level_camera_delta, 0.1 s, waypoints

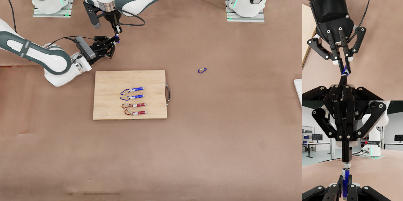R -160 942 618, 78 0 62, 62 1 -78, 13. L -150 892 624, 1 100 0, -39 0 92, 2. Camera 1030, 0 95 32, 100 0 0

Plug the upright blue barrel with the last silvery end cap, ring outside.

R500500500500500500487 L495504498500499500498
